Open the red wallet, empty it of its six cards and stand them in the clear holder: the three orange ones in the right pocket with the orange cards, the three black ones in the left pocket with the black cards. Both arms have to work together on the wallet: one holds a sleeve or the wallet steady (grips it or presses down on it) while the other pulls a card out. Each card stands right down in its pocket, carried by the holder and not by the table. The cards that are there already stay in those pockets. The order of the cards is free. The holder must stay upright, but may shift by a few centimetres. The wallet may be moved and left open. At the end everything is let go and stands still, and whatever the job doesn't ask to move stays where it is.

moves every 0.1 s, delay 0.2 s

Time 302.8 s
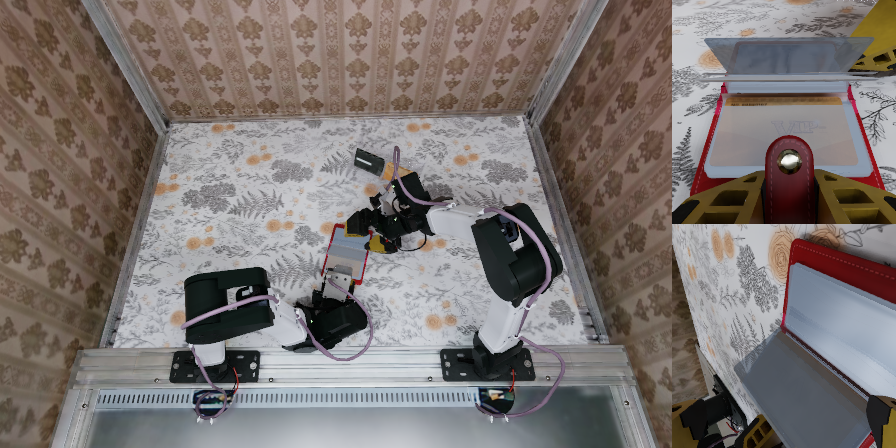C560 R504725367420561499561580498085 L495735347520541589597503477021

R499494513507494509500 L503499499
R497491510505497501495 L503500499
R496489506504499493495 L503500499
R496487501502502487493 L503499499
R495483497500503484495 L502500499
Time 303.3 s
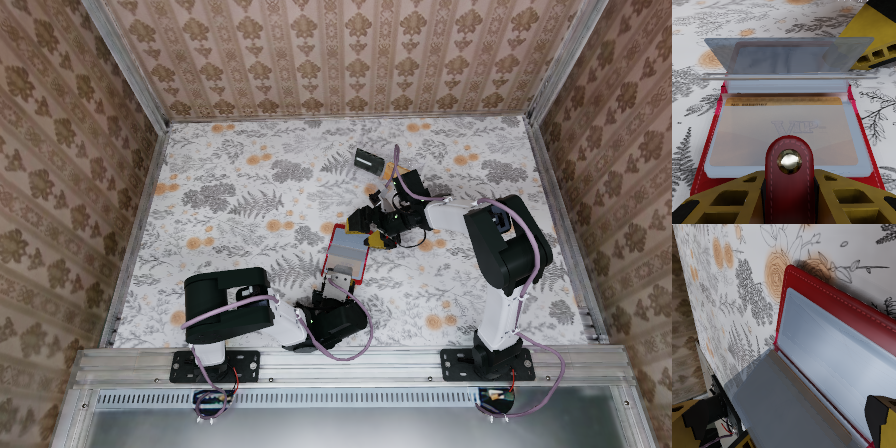C560 R504728371420559498559581502082 L495735347520541589597503477021

R495479494499504482500 L503500499
R497474495499505482500 L503500499
R499471495499506482500 L503500499
R501470494499507481500 L503500499
R502475493499508481500 L502500499
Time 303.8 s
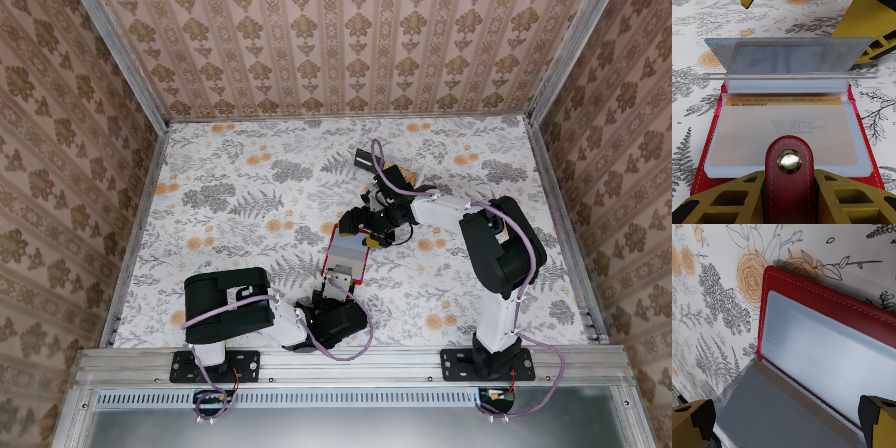C560 R501728370436577500577564498076 L495735347520541589597503477021

R503479492498508481500 L503499499
R504484491497508481500 L503499499
R504488492497508480500 L503500499
R504494491496508479500 L503500499
R506500490494508477500 L503499499
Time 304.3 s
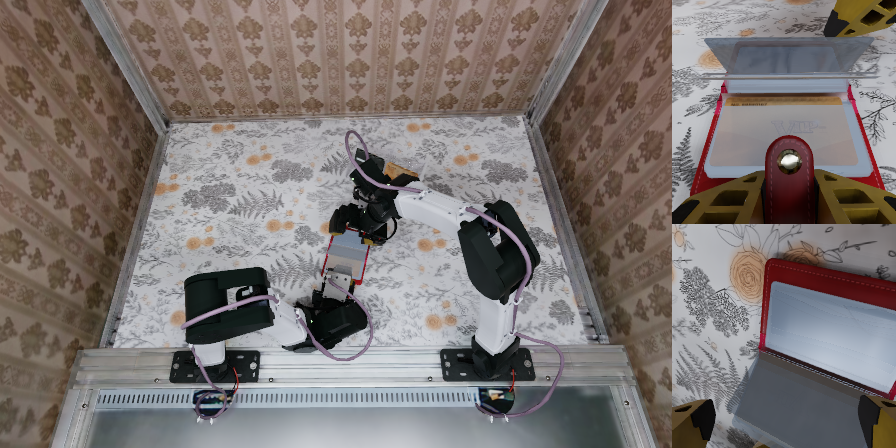C560 R499723369456590503589544492076 L495735347520541589597503477021

R508502489494508477500 L503499499
R509500489494509477500 L502500499
R509498488494509477500 L503500499
R509498488494509477500 L503500499
R511501488495507482500 L502500499
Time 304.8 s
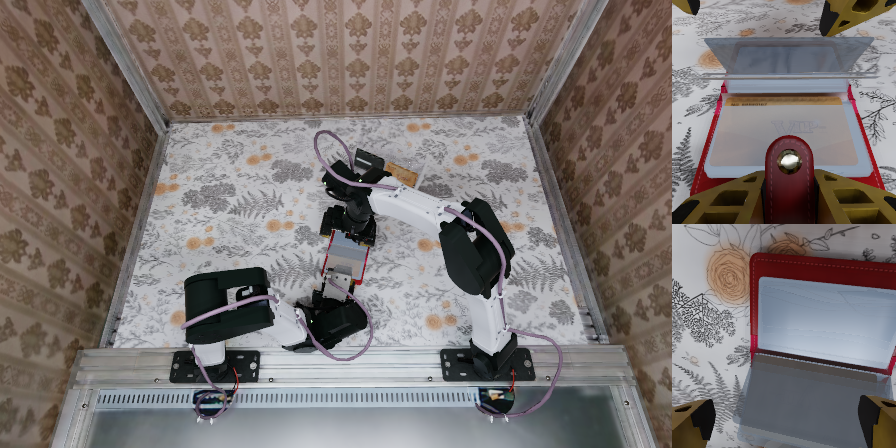C560 R496724367480598504597521484076 L495735347520541589597503477021

R514505488496505488500 L502500499
R515506489496503492500 L503500499
R512508492497502495500 L503499499
R511507491496501496500 L502500499
R509508492496501496500 L503500499
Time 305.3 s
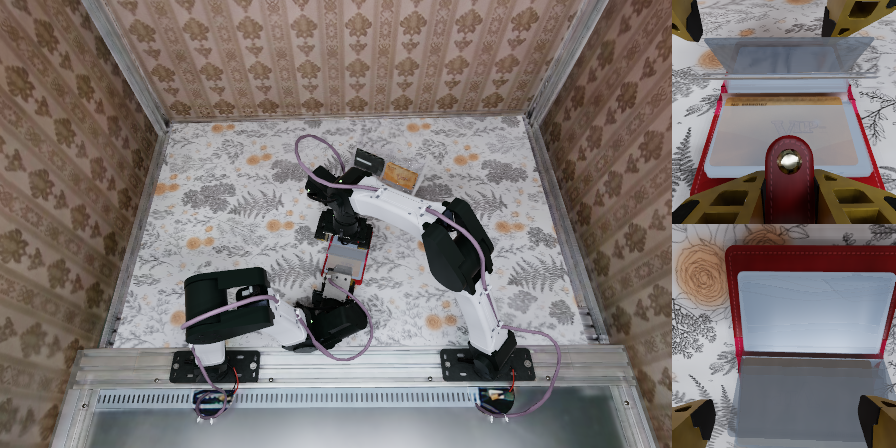C560 R496725366494600503597507478076 L495735347520541589597503477021

R506508493497500497500 L503499499
R506509493497500497500 L503499499
R506511493497500498500 L502500499
R504511493 L503500499
R504510494 L502500499
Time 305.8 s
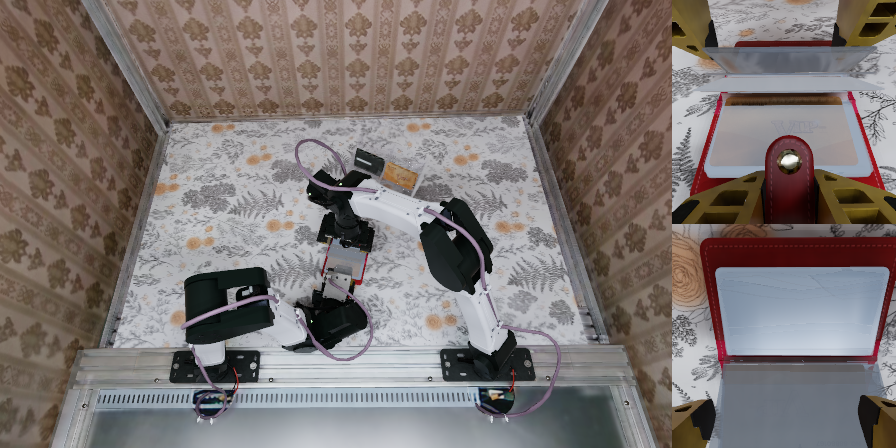C560 R497728365496600502597504477076 L495735347520541589597503477021

R503507495 L502500499
R503504495 L502500499
R503503495 L503499499
R503503494 L502500499
R504503494 L502500499
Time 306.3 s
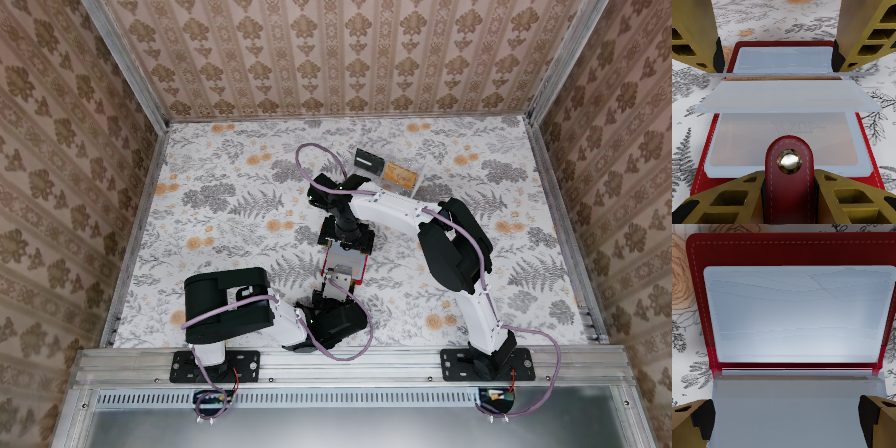C560 R497730364496600502597504477076 L495735347520541589597503477021

R504503494498500498500 L502500499
R505502494498500498500 L503499499
R505502494498500498500 L502500499
R505502494497500498500 L503500499
R504501495498500498500 L503500499
R504501495 L503499499
R505501495498500498500 L503499499
R504501495497500498500 L502500499
R505501495497500499500 L502500499
R504502494497500499500 L502500499
R504502492 L503500499
R503503491 L503499499
R503503489 L502500499
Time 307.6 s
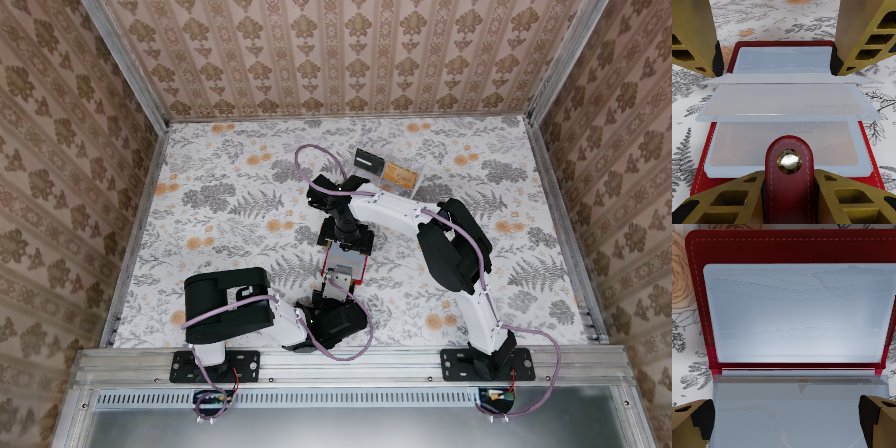C560 R497731364496600502597504477076 L495735347520541589597503477021

R502502489 L503500499
R502502489 L503500499
R502501490 L503500499
R502500490 L503499499
R502499492499501500518 L503499499
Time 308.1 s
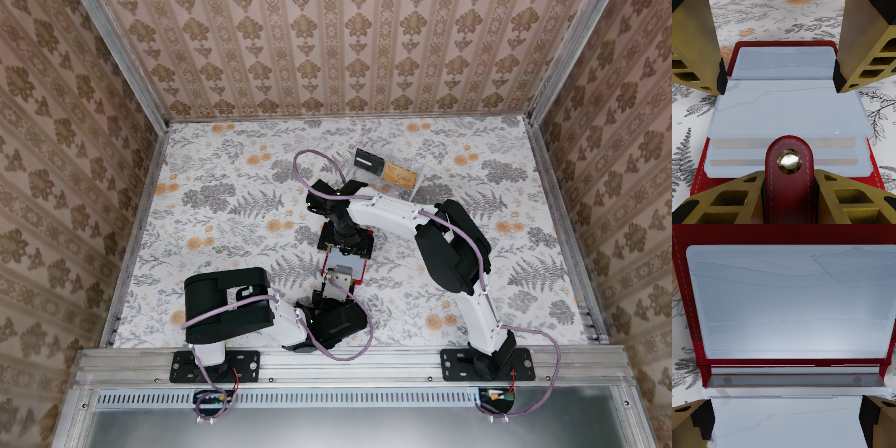C560 R497733362497600501597503478076 L495735347520541589597503477021

R503498493499501500518 L503499499
R503496496499501500509 L502500499
R503494497 L502500499
R503494497 L503500499
R503494497 L502500499
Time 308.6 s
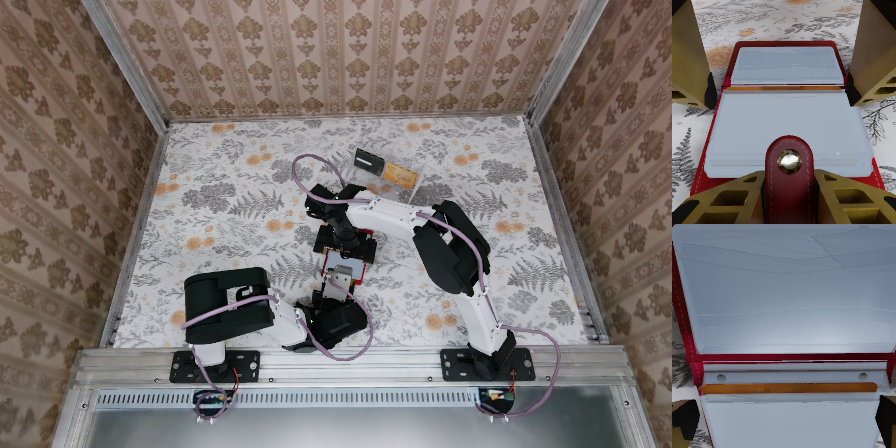C560 R497734360498600501597502477093 L495735347520541589597503477021

R503494497 L502499499
R503494497 L502500499
R504490500 L503500499
R504486503 L502500499
R505486506 L503499499
R506486509 L503499499
R506488509 L502500499
R508490509 L502500499
R509492509 L502500499
R509495509497498498500 L502500499
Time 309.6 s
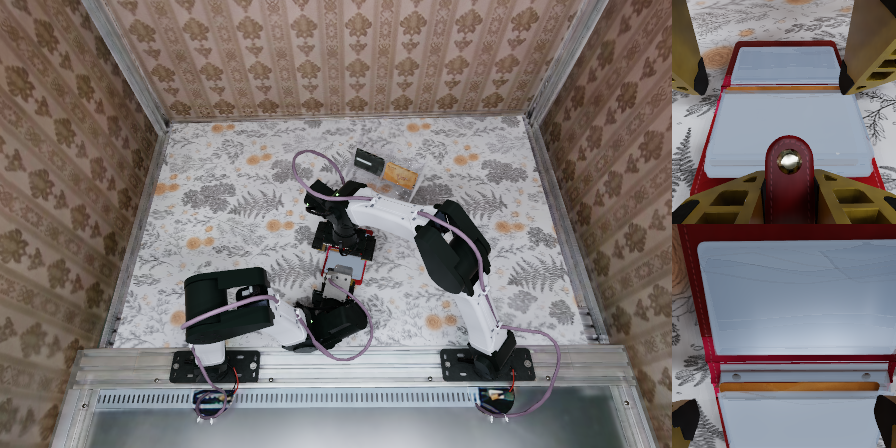C560 R496732362496600502597504476093 L495735347520541589597503477021

R509497506497498498500 L503499499
R509498503497498498500 L503500499
R508498500497498498500 L503500499
R507497499497498498500 L502500499
R507497499497498498500 L503499499
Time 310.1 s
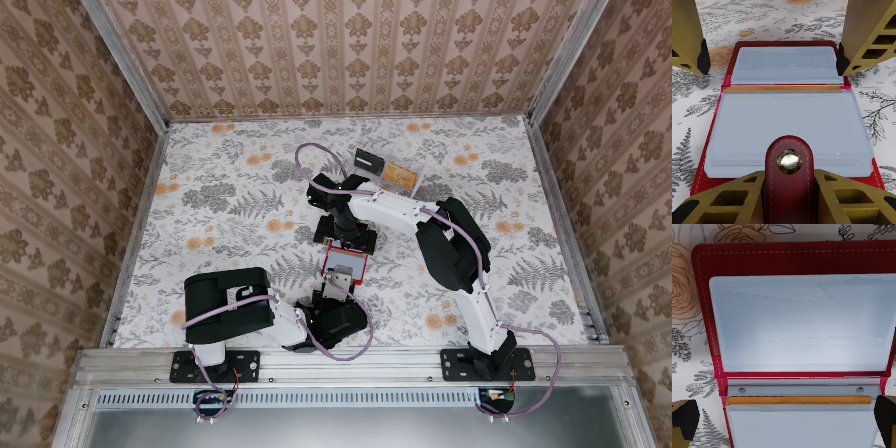C560 R497731365496600503597505476093 L495735347520541589597503477021

R507497499497498498500 L503499499
R507497499497498498500 L502500499
R507497499497498498500 L502500499
R507497499497498498500 L502500499
R505498500497499499500 L502499499
R503499500 L502500499
L502500499
R500500498 L503500499
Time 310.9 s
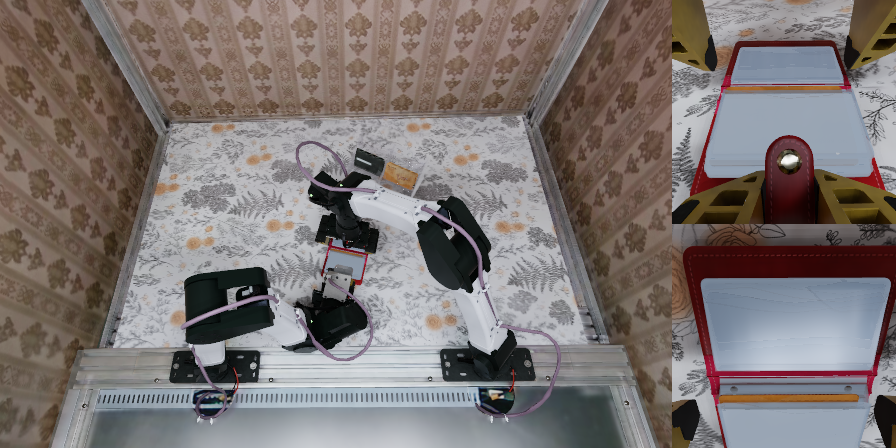C560 R498730366497600501597503477093 L495735347520541589597503477021

R499500498 L503499499
R499500498 L502499499
R498500498 L502500499
R498500499 L502500499
R498500499 L503500499
R498500498 L503499499
R498499499 L502500499
R498500498 L502500499
R498502498 L502499499
R498505497 L503499499
R497508497 L503500499
R497510496499501501500 L502499499
R497511496 L503499499
R497512497 L502500499
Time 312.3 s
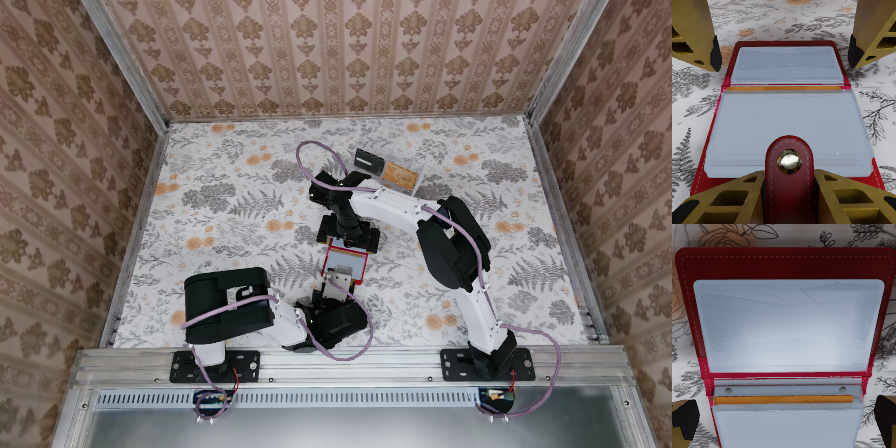C560 R499731365498600500597502478093 L495735347520541589597503476021

R498512497 L502500499
R498512497 L503500499
R498512497 L503500499
R498512497 L502500499
R498511497 L502499499
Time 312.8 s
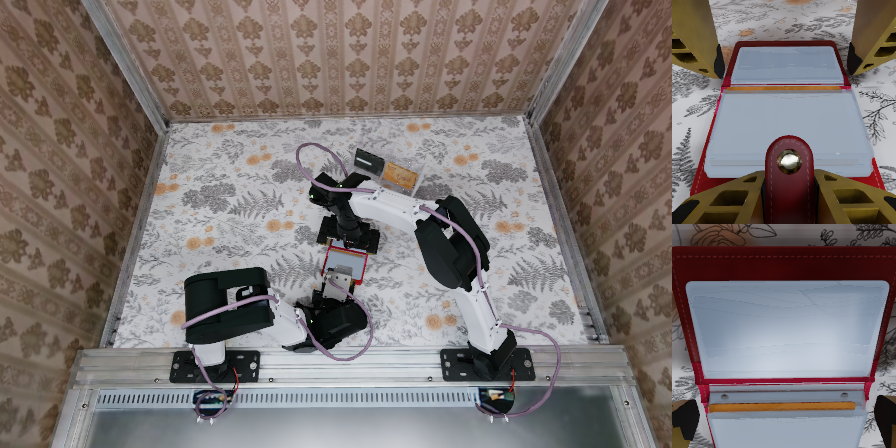C560 R499732365499600500597501478093 L495735347520541589597503476021

R498510497 L503500499
R497509497 L502500499
R498508497 L503499499
R498508497 L502499499
R498508497 L503500499
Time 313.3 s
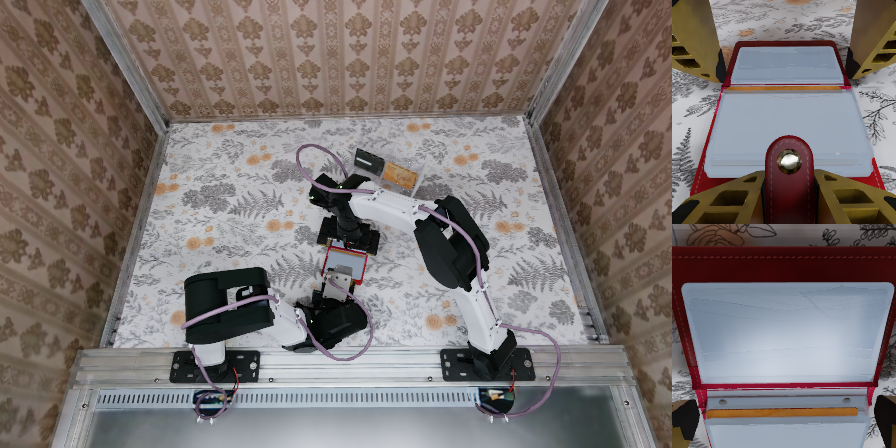C560 R499733365498600500597502478093 L495735347520541589597503476021

R498508497 L502500499
R498508497 L502500499
R498508497 L502500499
R498506498 L503500499
R498504499 L502500499
R498501500 L502499499
L502500499
L503500499
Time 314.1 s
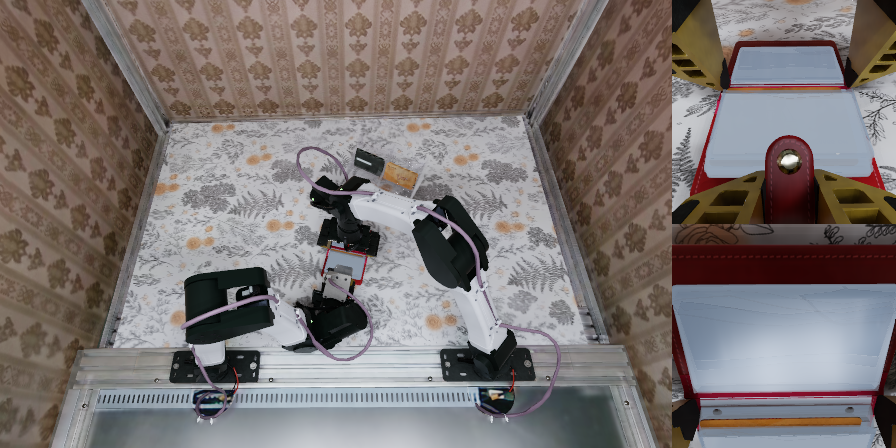C560 R499735365498600500597502477093 L495735347520541589597503476021

L502500499
L502500499
L502500499
R499501499 L502500499
R498500499 L502499499
R498500499 L503499499
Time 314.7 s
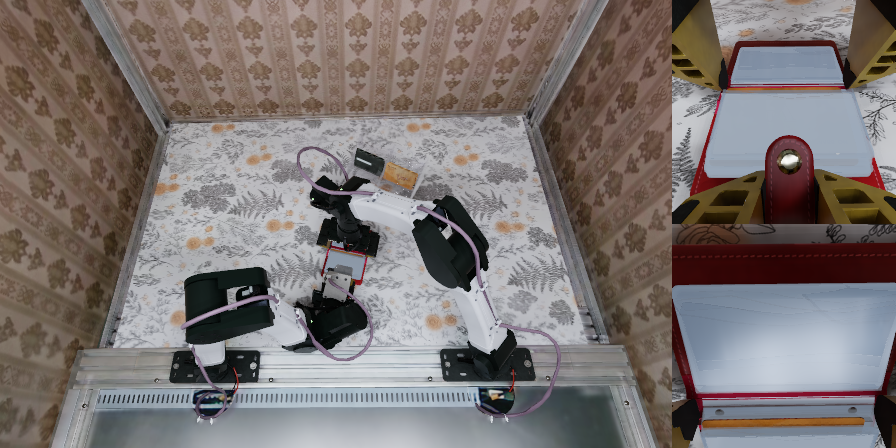C560 R499735365498600500597502477093 L495735347520541589597503476021

R498501498 L502500499
R498500498 L502500499
R498501497 L502500499
R498501497 L503499499
R498500497 L503499499
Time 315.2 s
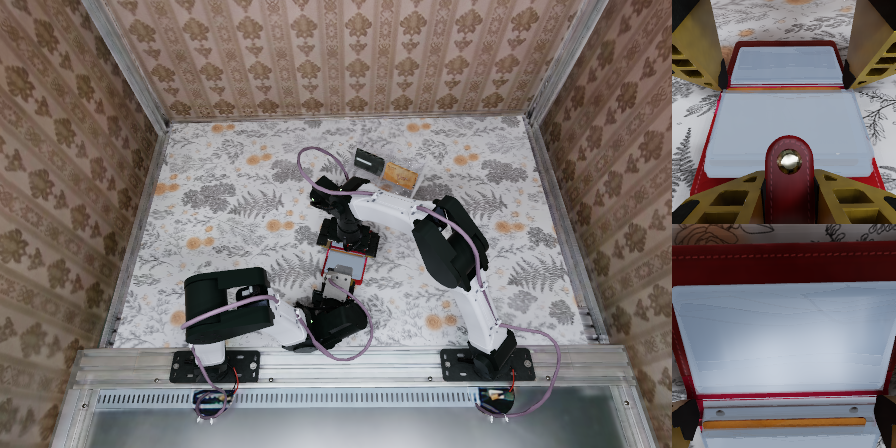C560 R499735365498600500597502476093 L495735347520541589597503476021

R498499498 L502500499
R498499498 L502500499
R497499498 L503499499
R497499498 L502500499
R497499498 L502500499
R497499498 L503499499
R497499498 L502499499
R498499498 L502500499
R498499498 L502500499
L503499499
L503499499
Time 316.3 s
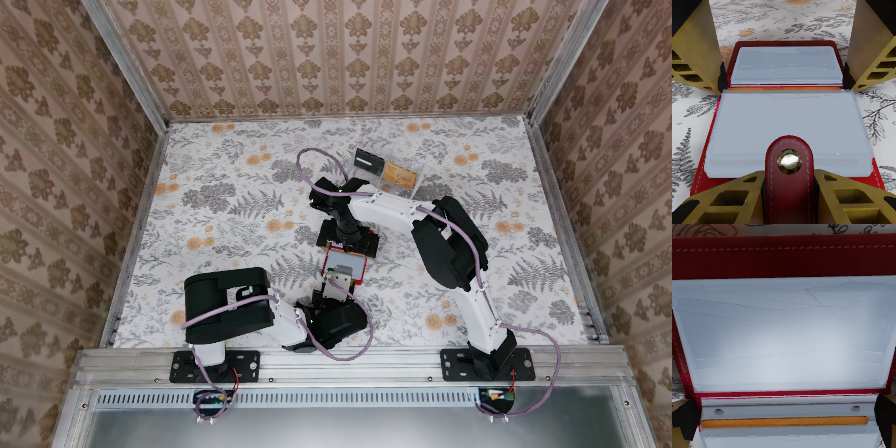C560 R498736365498600500597502476093 L495735347520541589597503476021

L502499499
R500499500501499500495 L502500499
R500499500501499500495 L502500499
R500499500501499500490 L503499499
R500500500500499500490 L502499499
R500499500500499500490 L502500499
R500499500500499500490 L502500499
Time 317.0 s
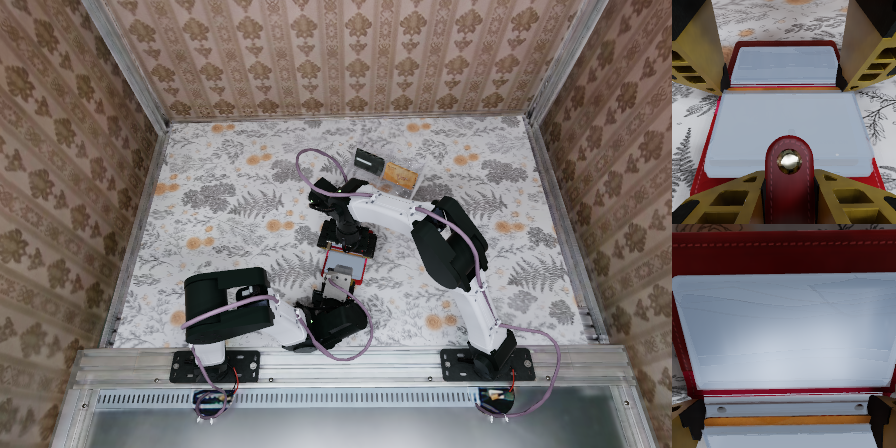C560 R498736364498600500597502476085 L495735347520541589597503476021

R501499500500499500495 L502499499
R501499500500499500495 L502499499
R501499500500499500495 L503500499499500497490
R501500500500499500505 L502500499
L503499499
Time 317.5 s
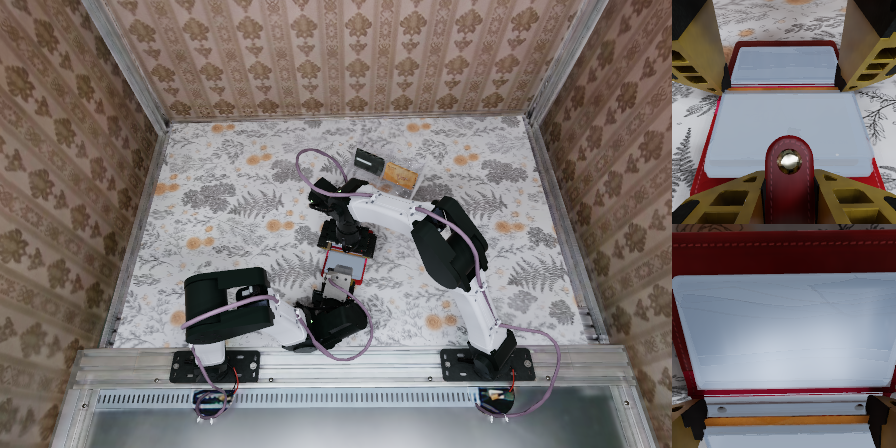C560 R498736364497600500597502477084 L495735347520541589597504476021

L502499499
L502500499
L503500499
L502499499
L502500499
L502500499
L502499499
L503499499
L503500499
L502500499
L502500499
L503499499499500497490
L503499499499500497490
L502500499
R501498503 L502500499
R502497506 L503499499499500497490
R502495509 L502499499
R502494510 L502499499
R502493514 L502500499
R503493518 L502500499499500497490
R504493521 L502500499499500497490
R504494522 L502500499499500497490
R503494521 L503499499499500497490
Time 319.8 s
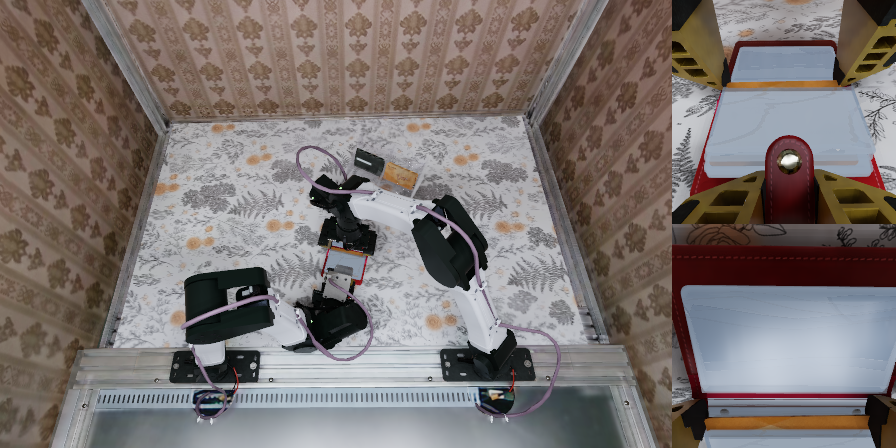C560 R499735366497600499598503479084 L495735347520541589597504476021

R502494520 L502499499499500497490
R503494520 L502500499499500497490
R504494520 L502500499499500497490
R504494520 L502500499499500497490
R504495519 L502500499499500497490
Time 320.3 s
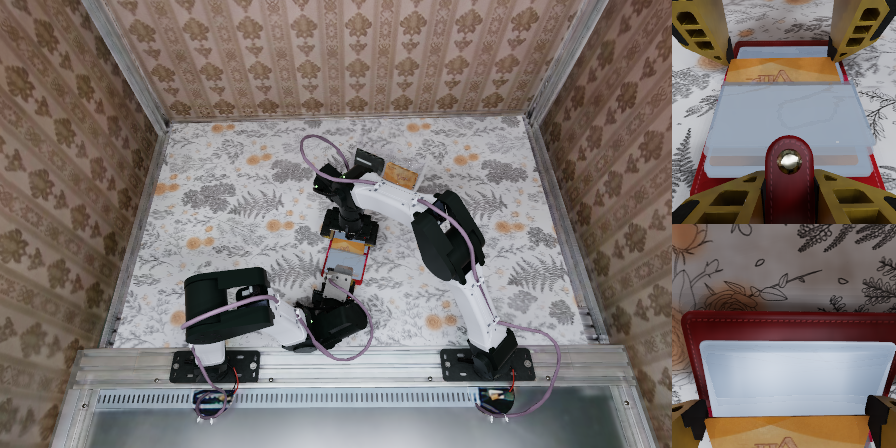C560 R500734373497600499598503479084 L495735347520541589597504476021

R503495517 L502500499499500497490
R502495513 L502499499499500497490
R502496511 L502500499499500497490
R502496511 L502500499499500497490
R503495513 L502500499499500497490
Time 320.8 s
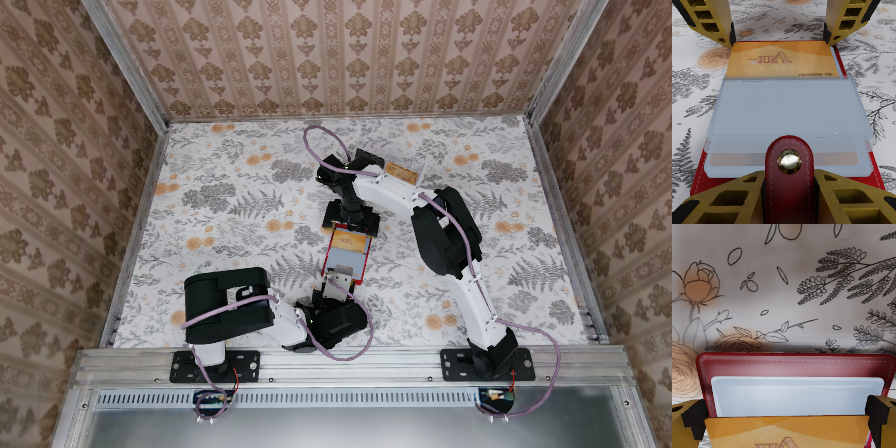C560 R501734378497600500598503479084 L495735347520541589597504476021

R503495515 L502500499499500497490
R503496512 L502500499499500497490
R503497508 L502500499499500497490
R502498504 L502500499499500497490
R501498503 L502500499499500497490
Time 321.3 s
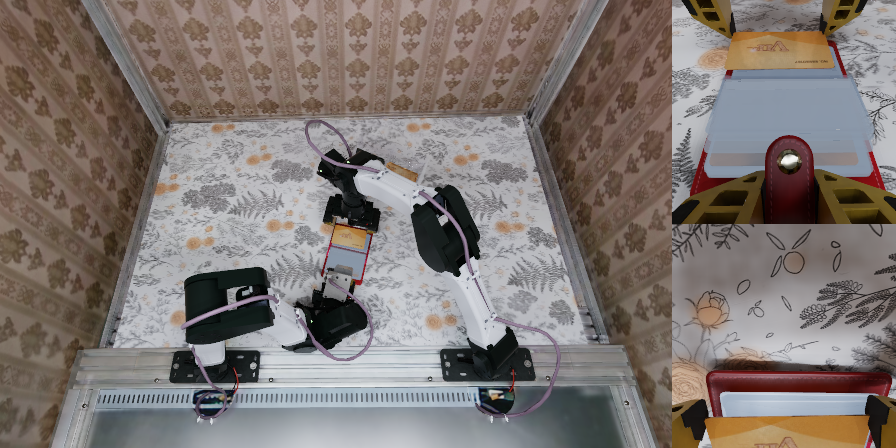C560 R501733381496600500598504479084 L495735347520541589597504476021

R501498504 L502500499499500497490
R501498504 L502500499499500497490
R501498504 L502499499499500497490
R501498504 L502500499499500497490
R501498504 L502500499499500497490
R502499503 L502500499499500497490
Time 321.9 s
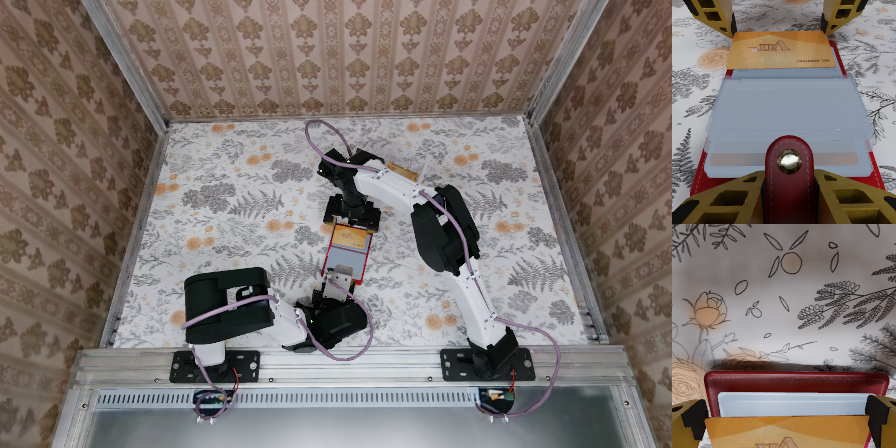C560 R501733381497600500598503479084 L495735347520541589597504476021

R502499502 L502499499499500497490
R501499502 L502500499499500497490
R501499502 L502499499499500497490
R501499502 L502500499499500497490
R501499502 L502500499499500497490
R501499502 L502499499499500497490
R501499502 L502500499499500497490
R501499502 L502500499499500497490
R501499502 L502500499499500497490
R503488506506503497500 L502500499499500497490
R505477510511504495500 L502499499499500497490
R507467513516505493500 L502500499499500497490
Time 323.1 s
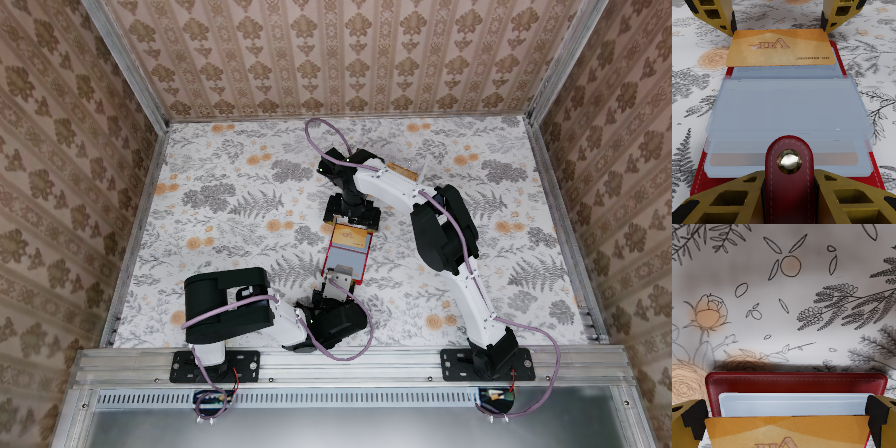C560 R502733381497600499598503479084 L495735347520541589597504476021

R508457515520506492500 L502500499499500497490
R510452516524506492500 L502500499499500497490
R511448516527506492500 L502500499499500497490
R514447517529506493500 L502500499499500497490
R517453517529506492500 L502500499499500497490
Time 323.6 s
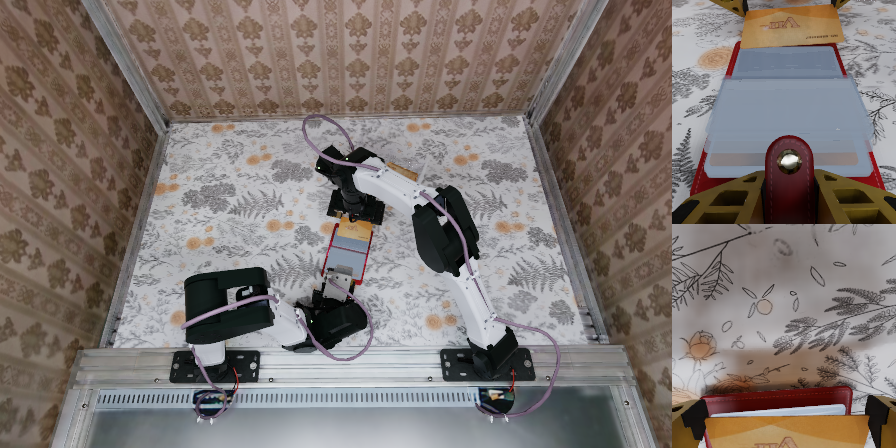C560 R505728386508599513597495474084 L495735347520541589597504476021

R518459519530506492500 L502500499499500497490
R516461521531506492500 L502500499499500497490
R514459522532506493500 L502500499499500497490
R513455523533506494500 L502500499499500497490
R514452522533506494500 L502500499499500497490
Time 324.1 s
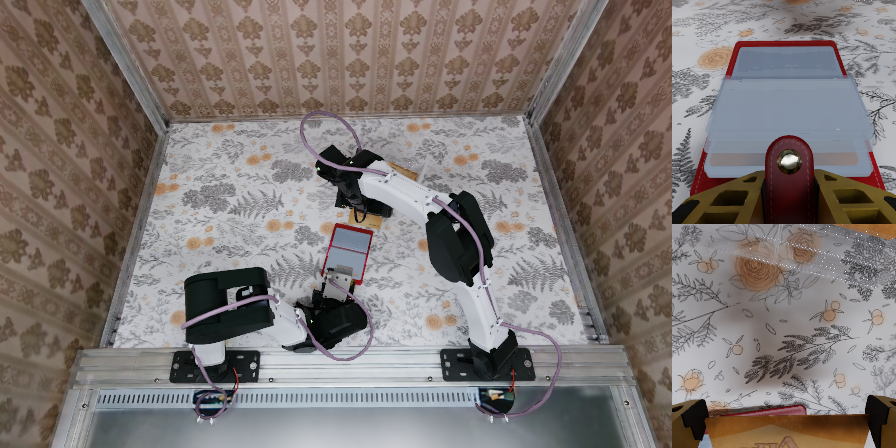C560 R513719390523590536594489469084 L495735347520541589597504476021

R514451522534506494500 L502499499499500497490
R514455521533506494500 L502499499499500497490
R514459521533506495500 L502500499499500497490
R513461521532505495500 L502500499499500497490
R513461521532505495500 L502500499499500497490
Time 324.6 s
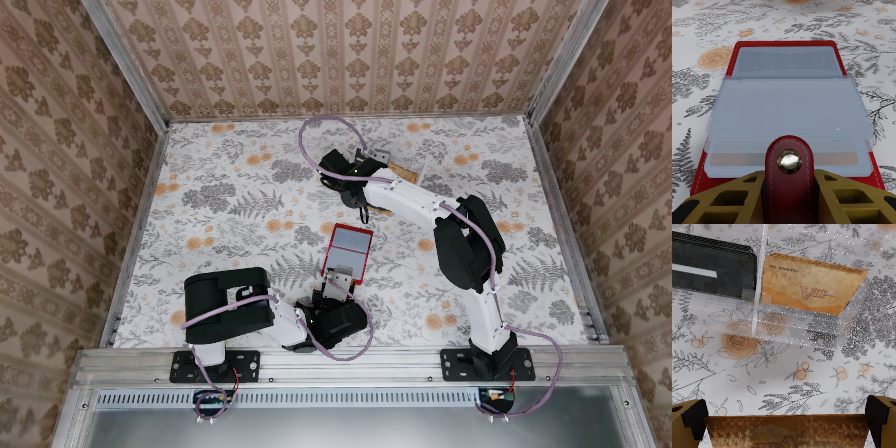C560 R519711396535574558591487461084 L495735347520541589597504476021

R513458521532505495500 L502500499499500497490
R514457521532505495500 L502500499499500497490
R515455520532505495500 L502500499499500497490
R516454520533505495500 L502499499499500497490
R517453519533506495500 L502500499499500497490
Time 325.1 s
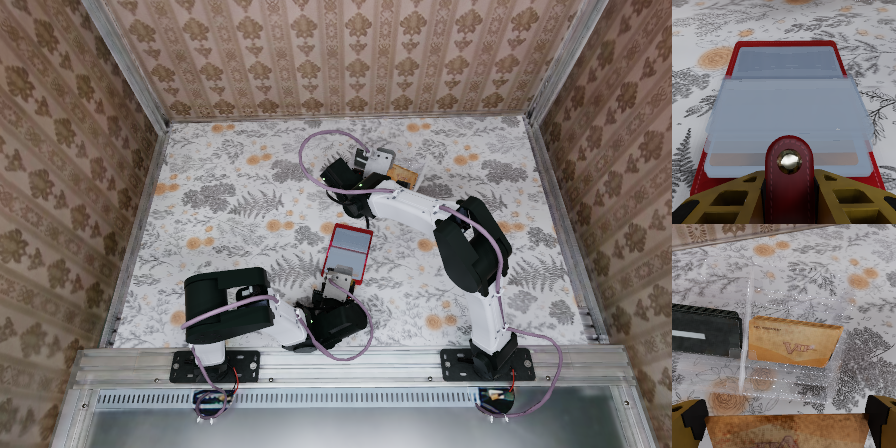C560 R524709402544553573589487456084 L495735347520541589597504476021

R519452519533506496500 L502500499499500497490
R516457518528506499500 L502499499499500497490
R514461517522505502500 L502499499499500497490
R511466516517504504500 L502499499499500497490
R511477513513503504500 L502500499499500497490
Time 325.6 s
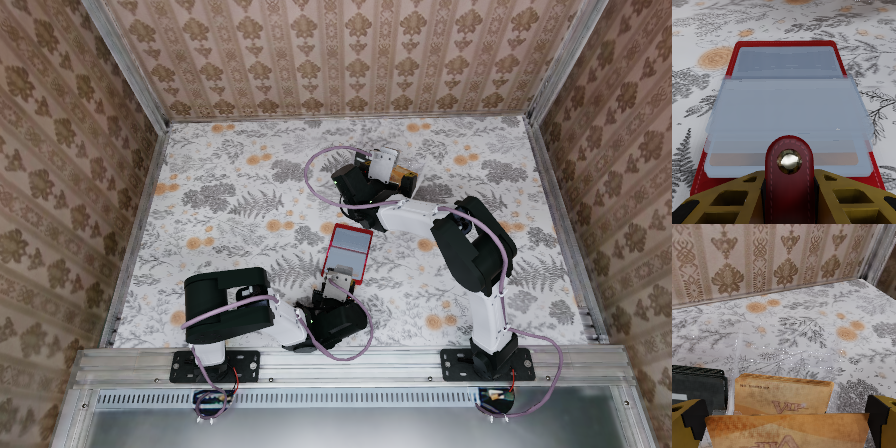C560 R529706408549529582587488453084 L495735347520541589597504476021

R511485511510503503500 L502500499499500497490
R509491509508502503500 L502499499499500497490
R507496507507502503500 L502500499499500497490
R504498504505501502500 L502500499499500497490
R503501504505500502500 L502500499499500497490
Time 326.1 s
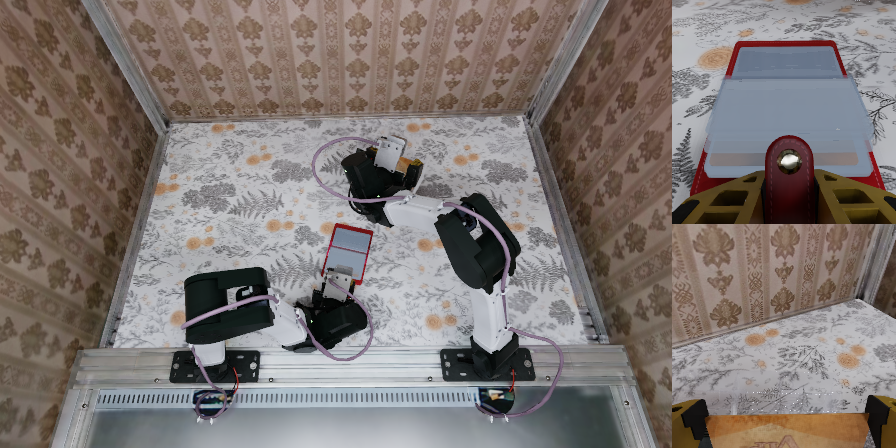C560 R533700414551523583586494449084 L495735347520541589597504476021

R503500505504500502500 L502499499499500497490
R504501506504500502500 L502500499499500497490
R504502507504500502500 L502500499499500497490
R502500505504499503500 L502500499499500497490
R500498503505499503500 L502500499499500497490
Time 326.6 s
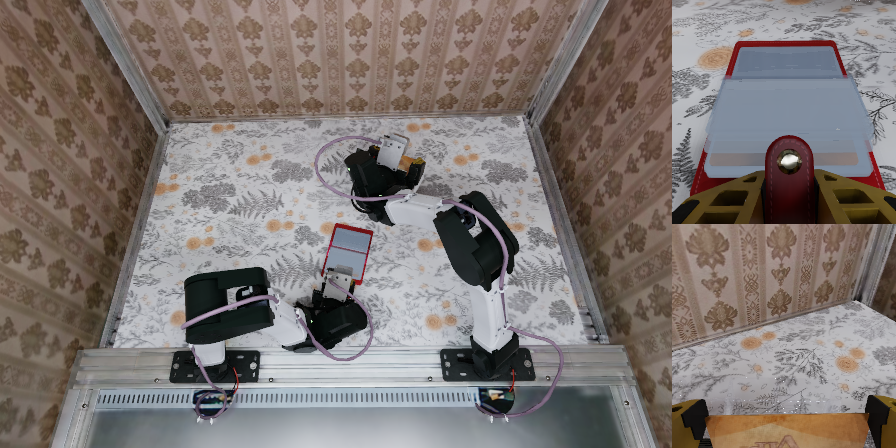C560 R535702416552522583585493448084 L495735347520541589597504476021

R498496502505499504500 L502500499499500497490
R498496501505499503500 L502500499499500497490
R498497501504499503500 L502499499499500497490
R498497501505499503500 L502499499499500497490
R498497500504499503500 L502500499499500497490
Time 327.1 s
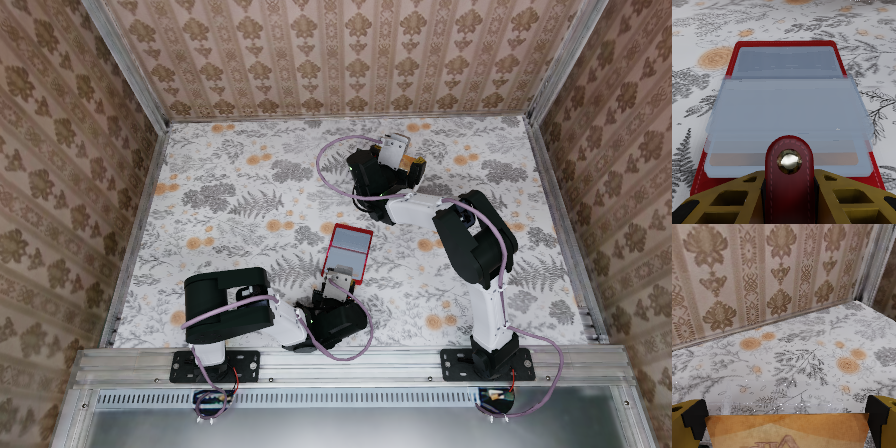C560 R535702417552522583585493448084 L495735347520541589597504476021

R499497500504499503500 L502500499499500497490
R499498500504500503500 L502499499499500497490
R499498500504500503500 L502500499499500497490
R499497500504500503500 L502500499499500497490
R499497500504500503500 L502500499499500497490
R499497500504500503500 L502500499499500497490
R499497500504500503500 L502500499499500497490
R499499500504500503500 L502500499499500497490
R499500501504500503500 L502500499499500497490
R500503501503500502500 L502499499499500497490
